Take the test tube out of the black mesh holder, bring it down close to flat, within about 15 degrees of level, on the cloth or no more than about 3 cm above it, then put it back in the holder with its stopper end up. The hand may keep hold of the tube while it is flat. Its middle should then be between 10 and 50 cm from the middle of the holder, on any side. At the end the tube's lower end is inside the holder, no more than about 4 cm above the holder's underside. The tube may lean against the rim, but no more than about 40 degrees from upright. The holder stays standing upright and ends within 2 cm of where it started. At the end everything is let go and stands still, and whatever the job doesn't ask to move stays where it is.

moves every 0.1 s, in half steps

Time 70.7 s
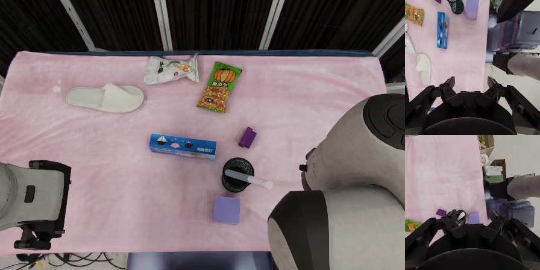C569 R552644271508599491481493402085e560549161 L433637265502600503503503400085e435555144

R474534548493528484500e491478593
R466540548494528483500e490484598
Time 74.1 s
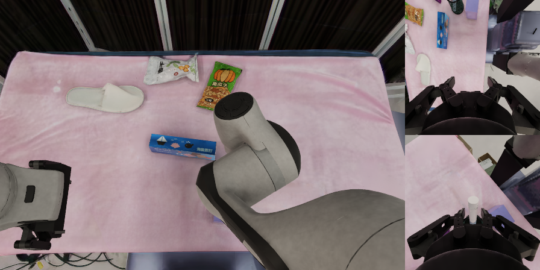C569 R537684285527594478439499421042e552551210 L433637265502600503503503400085e435555144

hold
R500500500501498501460
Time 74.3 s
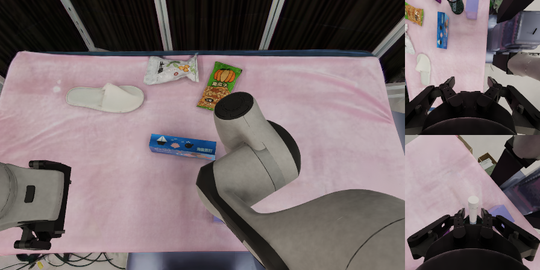C569 R537684285527594478439499421040e552551210 L433637265502600503503503400085e435555144

R501500499501498501460
R500500497500500500462
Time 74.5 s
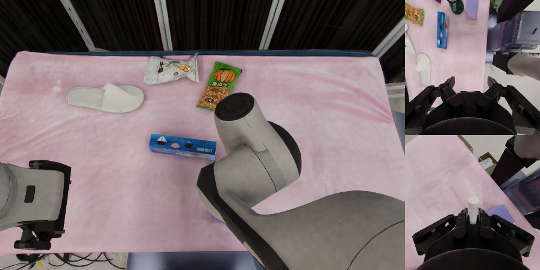C569 R537684285527594479439500421024e552551210 L433637265502600503503503400085e435555144

R500500497500500500471
R500500500500500500481
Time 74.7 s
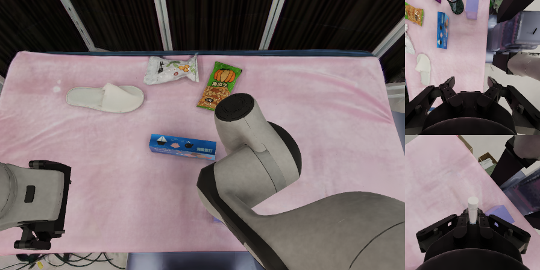C569 R537684285527594479439500421019e552551210 L433637265502600503503503400085e435555144

R500502500500500500481
R503484497500500500481
R507468496
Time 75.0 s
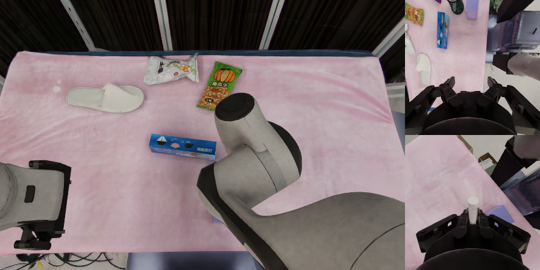C569 R538683285527594479439500421019e552550208 L433637265502600503503503400085e435555144

R516440487503500503490
R521426479504500507490
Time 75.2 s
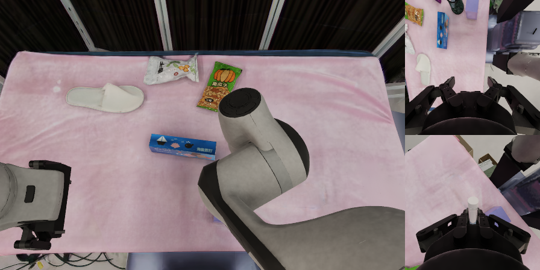C569 R539676284526594480439500421019e553549202 L433637265502600503503503400085e435555144

R531426469510500516490
R537434466515500521490
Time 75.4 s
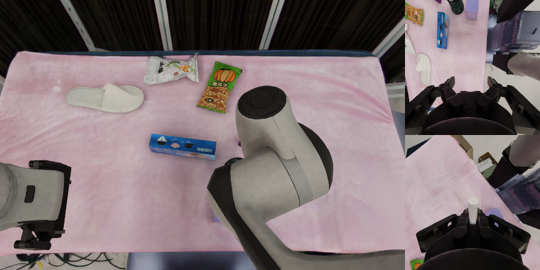C569 R543668282520597484439500421019e555546191 L433637265502600503503503400085e435555144

R534448469515500521490
R527454473511500517490
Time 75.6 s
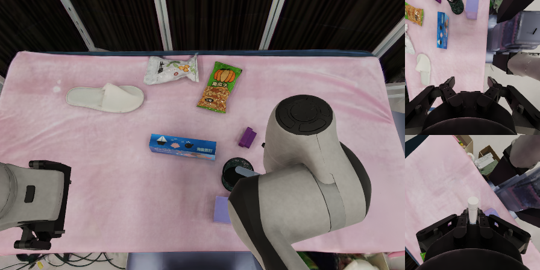C569 R546662278514599490439500421019e557546180 L433637265502600503503503400085e435555144

R509476489506500509490
R501494496
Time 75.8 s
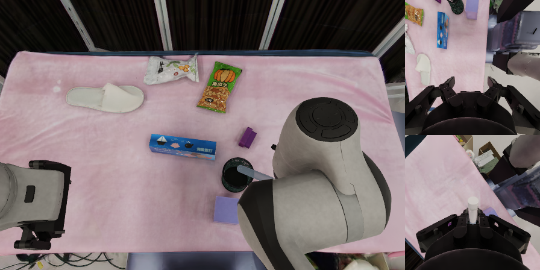C569 R547660277511599491439500421019e558546176 L433637265502600503503503400085e435555144

R497506497
hold
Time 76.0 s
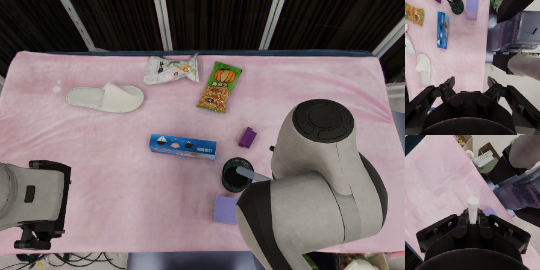C569 R547661277511599491439500421019e558546176 L433637265502600503503503400085e435555144

hold
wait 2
R527510507506500509490
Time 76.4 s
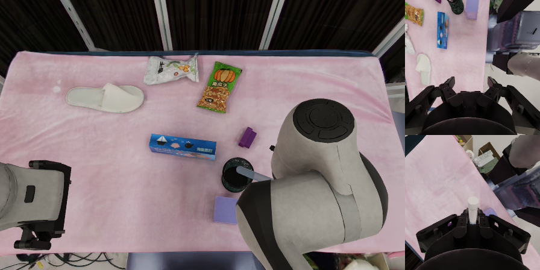C569 R548661278511599492439500421019e558546176 L433637265502600503503503400085e435555144

R552520513511500517490
R548520506508500514490
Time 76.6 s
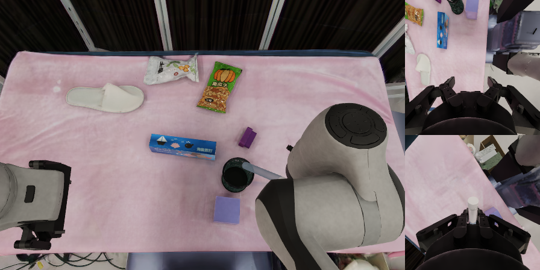C569 R554663279505600496438499421019e559546176 L433637265502600503503503400085e435555144

R538524504510498513490
R534528511515498518490
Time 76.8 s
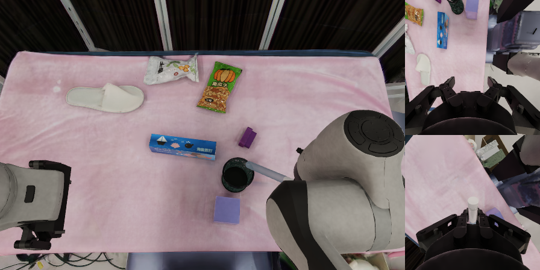C569 R557665280500600500439500421019e561546175 L433637265502600503503503400085e435555144

R551534509515500521490
R552540504514500520490
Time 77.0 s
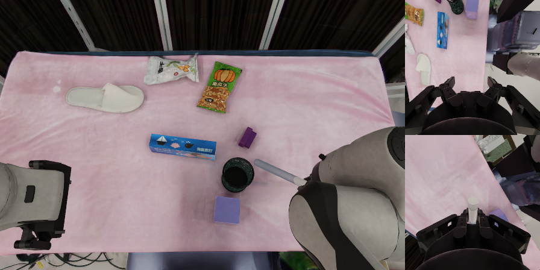C569 R563669280493600505439500421019e563546176 L433637265502600503503503400085e435555144

R537540514517498520490
R535542513515500518490
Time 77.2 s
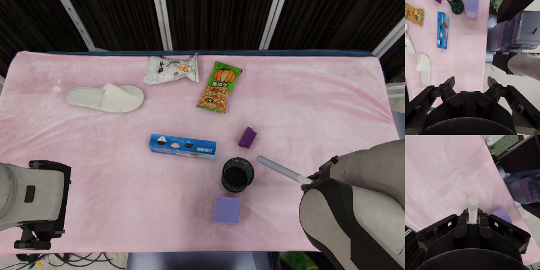C569 R568673282486598511439500421019e564546178 L433637265502600503503503400085e435555144

R540548509513500518490
R531548514515498521490
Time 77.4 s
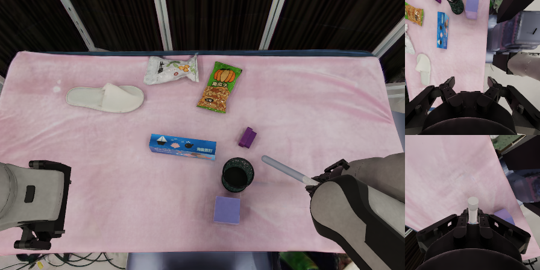C569 R571677283479597516439500421019e566546183 L433637265502600503503503400085e435555144

R532548516514500520490
R532556513514500517490
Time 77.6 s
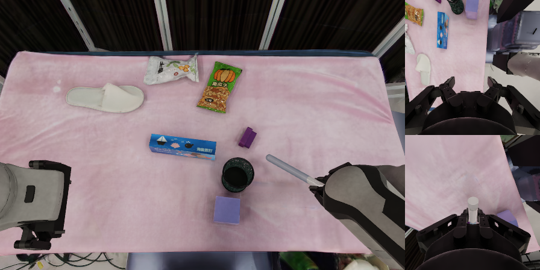C569 R575683283473594520439499421019e567547189 L433637265502600503503503400085e435555144

R523556517515498518490
R525556514514500517490
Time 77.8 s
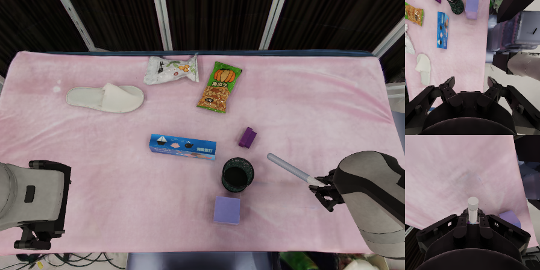C569 R578689285467591525439500421019e566548198 L433637265502600503503503400085e435555144

R523560511513500516490
R511556514514500517490
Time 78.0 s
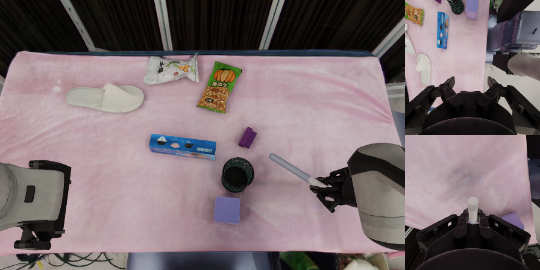C569 R579694286462588529439499421019e564550207 L433637265502600503503503400085e435555144

R513560510513500516490
R510536507507500507490
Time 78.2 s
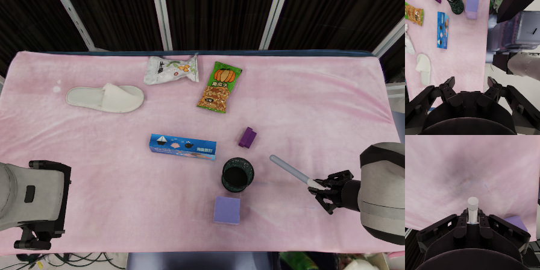C569 R581701286458585532439499421019e563553215 L433637265502600503503503400085e435555144

R504522510
R497522506
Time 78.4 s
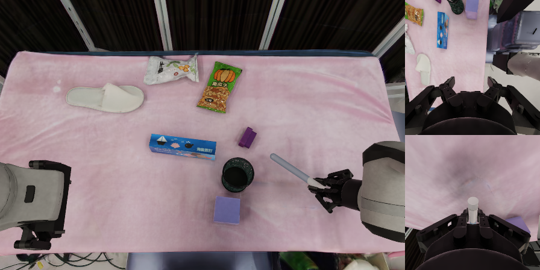C569 R581702287458584533439500421019e562554218 L433637265502600503503503400085e435555144

R501534501
R503530503
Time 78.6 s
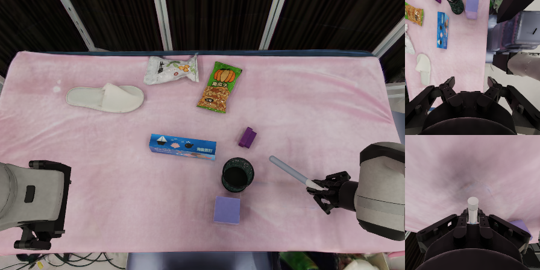C569 R581706287458585532439500421019e561556222 L433637265502600503503503400085e435555144

R501518507
R500512503
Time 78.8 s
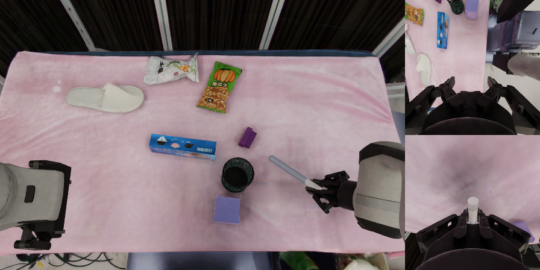C569 R582707287458585533439500421019e561557224 L433637265502600503503503400085e435555144

R501514501
R500516500
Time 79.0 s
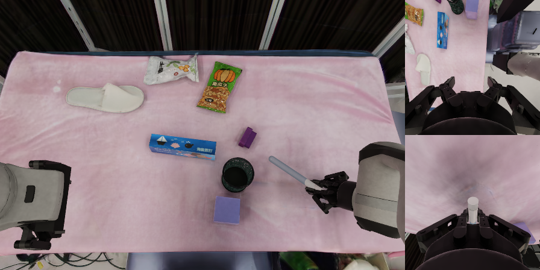C569 R582708287458585533439500421019e561558225 L433637265502600503503503400085e435555144

R499516501
R499516501
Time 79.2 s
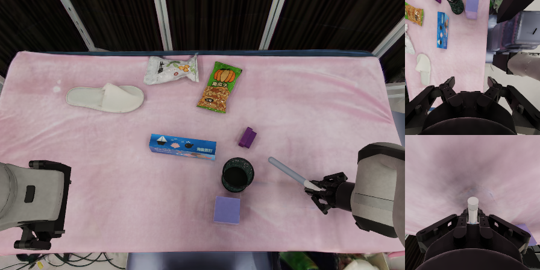C569 R582710287458585532439500421019e561559227 L433637265502600503503503400085e435555144

R500508503
R501504501
